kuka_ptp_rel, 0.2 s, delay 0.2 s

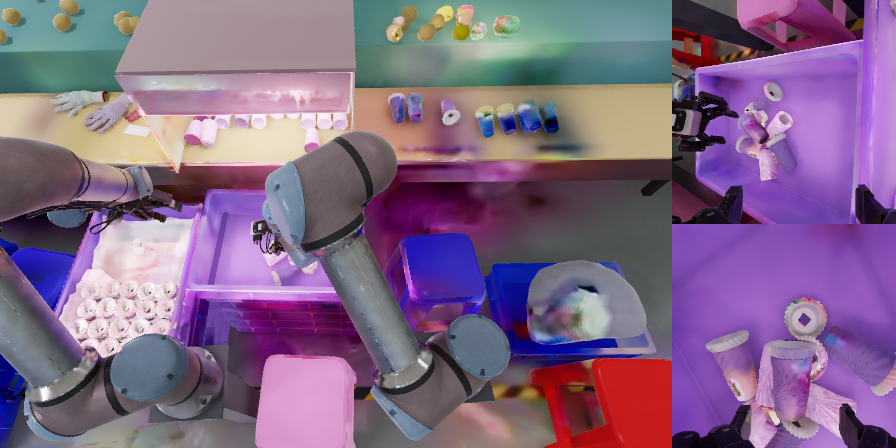R joints 122 -41 113 -175 -95 -25, 452 104 -155, 24 4 -97, -82 55 -18, 73. L joints 108 -60 115 -132 -128 25, 478 427 0, 4 -63 -77, 5 77 -63, 88. Camera -150 -45 937, 51 -1 -86, -6 -100 -2

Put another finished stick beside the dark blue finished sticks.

R: PTP_REL {A1 -0.18, A2 3.10, A3 -1.84, A4 -1.27, A5 0.04, A6 -0.18}
